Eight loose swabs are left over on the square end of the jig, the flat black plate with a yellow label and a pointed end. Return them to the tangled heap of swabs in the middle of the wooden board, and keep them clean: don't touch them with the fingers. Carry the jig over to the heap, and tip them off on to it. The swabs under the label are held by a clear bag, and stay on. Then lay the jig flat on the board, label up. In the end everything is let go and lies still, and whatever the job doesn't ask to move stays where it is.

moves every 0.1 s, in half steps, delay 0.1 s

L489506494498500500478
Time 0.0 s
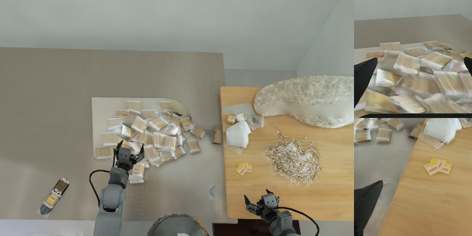C561 R587799327481561577597498525099e581752180 L455800387519527594598500480099e433795230

L476512488494502501478
L454520479488504502484e429480489
L441522473487504504500e413474486
L454518479491502506500
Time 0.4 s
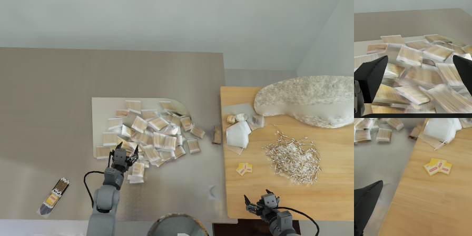C561 R587799327481561577597498525099e581752180 L449803384521532592598499478077e426793228

L460518478490504502500
L449524472488504502500
L432526471487502506500e440468481
L462520480490504504500e452474490
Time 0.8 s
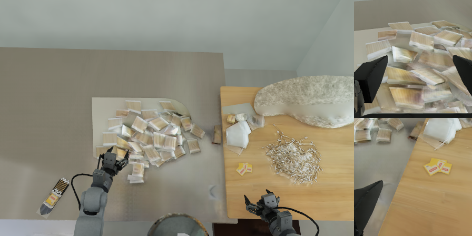C561 R587799327481561577597498525099e581752180 L439807379522540589597500476077e416789226

L458520481490504504500
L451528472488504502500
L432532471487502506500
L458524481490502504500e454468491
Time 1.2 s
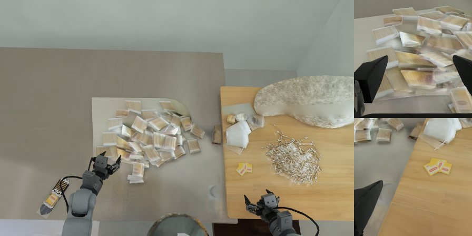C561 R587799327481561577597498525099e581752180 L429811374524547585596500473077e407783223

L456522481490502504500e448464494
L447528472487504504500
L434532468485504505500
L458522479490502504500
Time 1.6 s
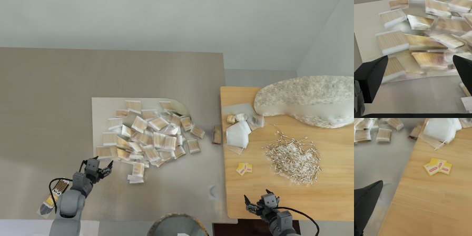C561 R587799327481561577597498525099e581752180 L419815370525554580595500470077e398776222

L456522479490502504500e457460497
L449526472487504504500e445446497
L430532469485504507500
L460522478490502504500
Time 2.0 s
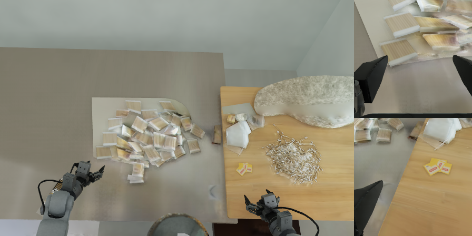C561 R587799327481561577597498525099e581752180 L410819365526561575595500467077e389768221

L454522481490500504500
L447526474488504504500e458450503
L430530469485504507500e450438506
L454522477491502506500
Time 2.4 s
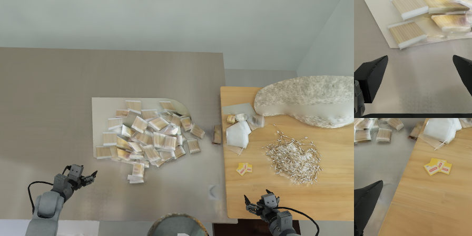C561 R587799327481561577597498525099e581752180 L400823360526567570594500465077e383761221

L456522479490502504500
L449528472487504504500
L430528469487502506500e465448512
L456520479492502503500e473456508
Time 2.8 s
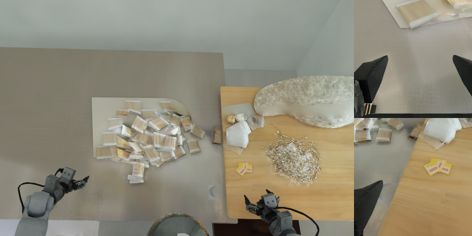C561 R587799327481561577597498525099e581752180 L390828355526573564593500462077e378754222

L454522477491502506500
L446528470487504506500
L432530469485504509500
L454518479491502506500
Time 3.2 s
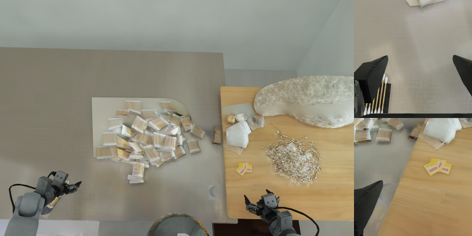C561 R587799327481561577597498525099e581752180 L381832350525578557592500460077e373746224

L454518479492502503500
L445526473488504504500e479466520
L430532467485504509500e476462526
L456520477491502506500
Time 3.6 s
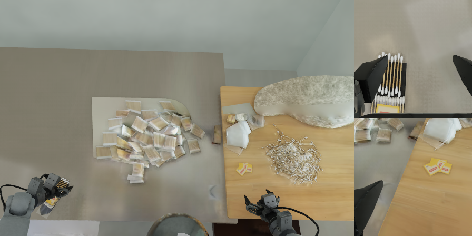C561 R587799327481561577597498525099e581752180 L371836346524583551590500457077e369741228

L456522477491502506500
L447528472489504506500
L439528472489502506500
L456518481493502505500
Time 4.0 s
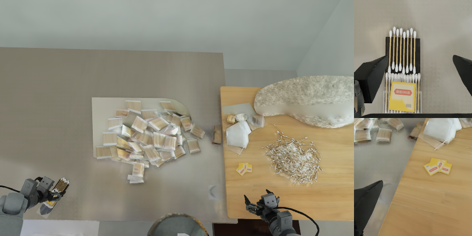C561 R587799327481561577597498525099e581752180 L361841341522587544589501455077e367737231

L467518485495502505500
L472522488494502503500
L474522488494500503500
L476516492
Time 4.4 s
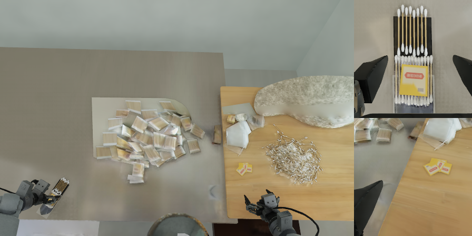C561 R587799327481561577597498525099e581752180 L355845338520589540588501453077e366736235

L483514495496502503500
L485512494
L490508500
L494512499
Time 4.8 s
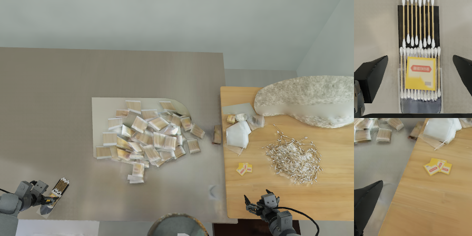C561 R587799327481561577597498525099e581752180 L352848337519590538588501453077e365736237

L496514499
L497516496
L498510498
L498504500
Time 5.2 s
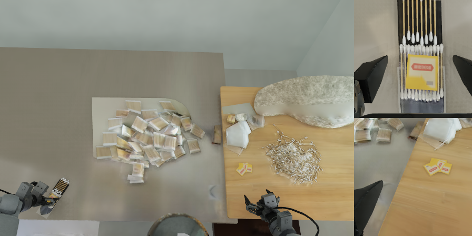C561 R587799327481561577597498525099e581752180 L352850336520591538588501452077e366737237

hold
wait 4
L497506496500498500495
L499510494500498500495
L501508494
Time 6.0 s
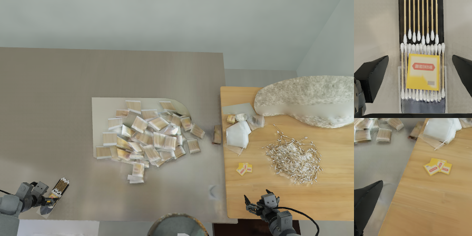C561 R587799327481561577597498525099e581752180 L352851336519591538588501453075e366738237

L499508496
L499512496500498500500
L499510496
L500508498
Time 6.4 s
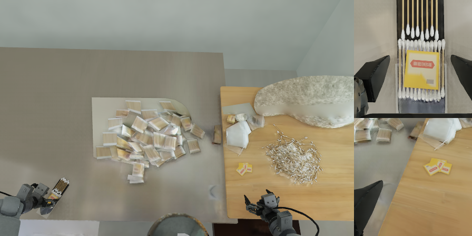C561 R587799327481561577597498525099e581752180 L352853335519590538589501454073e366739237

L498510500
L500510500
L500506500
L500504500
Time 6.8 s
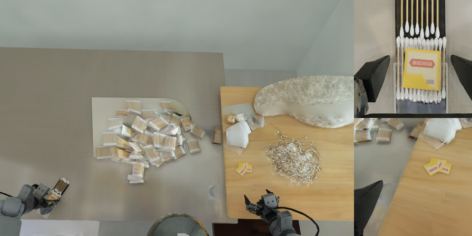C561 R587799327481561577597498525099e581752180 L352855335519591538589501454073e367741237

L500504500
L500504500
L498504500
L500504500
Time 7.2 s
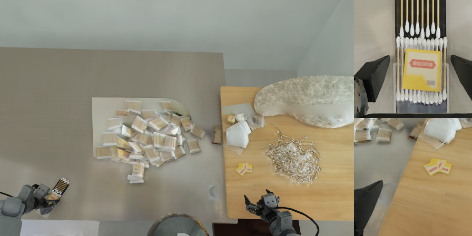C561 R587799327481561577597498525099e581752180 L352856335519590538589501454073e367741237

L500504498
hold
L500504500
L500506500
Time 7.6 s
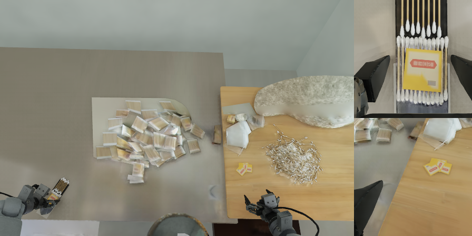C561 R587799327481561577597498525099e581752180 L352856335519590538589501454073e367742238

L500500500
L500500500
hold
hold
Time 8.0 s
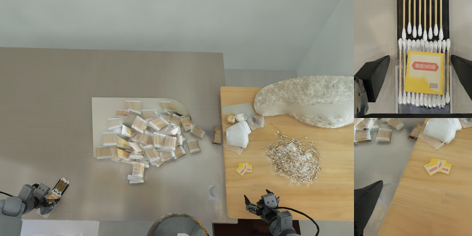C561 R587799327481561577597498525099e581752180 L352856336519590539589501454073e367742238

L500502498500500500495
L500502498500500500495
L500502498500500500493
L500502498500500500493
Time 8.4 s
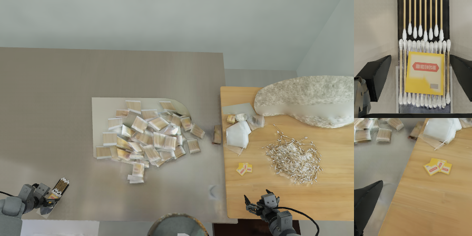C561 R587799327481561577597498525099e581752180 L351856336519590539589501454070e367742238

L500504498500500500493
L499504496500500500493
L499504496500500500493
L499504496498500500493
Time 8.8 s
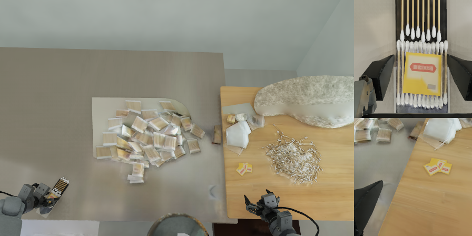C561 R587799327481561577597498525099e581752180 L352856337519590539589501454062e367742238

L499504494498500500493
L499504494498500500493
L499504494498500500495
L499504494498500500506
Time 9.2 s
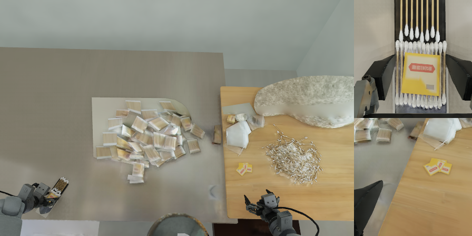C561 R587799327481561577597498525099e581752180 L352856337519590539589501454060e367742238

R498502500500498500478 L503490493
R498504502498498500478 L505474495
R497506505496494499484 L516448501
R493508505498492498495e548478508 L524430508
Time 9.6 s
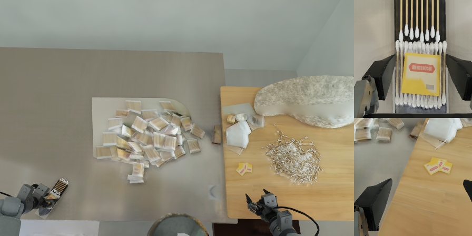C561 R587799327480562576597498526079e583752180 L352853335519591538589501455060e366739237

R495508505498494500500e545472505 L528440508502504500500
R496514501494492499500 L539450506502510500500
R495514505494490499500 L554450505500512500500
R493514505496490499500 L560446508502514500500
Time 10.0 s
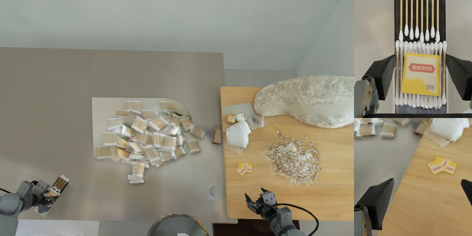C561 R586801328477564574595498532077e592748182 L357842336519591537588501452060e365733233

R495510505498494498500e540478512 L546462509502510498500
R493510505496492499500e551470516 L554478505500512498500
R490516504493488497500 L568482505500518500500
R493518507493488497500 L580478507502522500500
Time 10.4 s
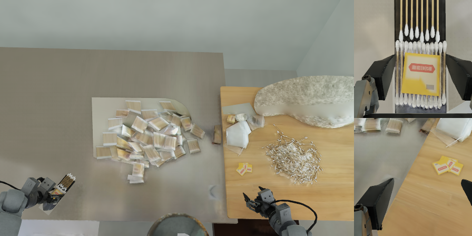C561 R585803330473566570593498538077e600745186 L367835336522591536583501445060e365731231

R495514505494490499500 L558484507502514500500
R493514507494490499500e551472528 L558492507500514498500
R491518510493486497500e563464536 L568498507500520500500
R491522508493484495500 L578496507502522500500
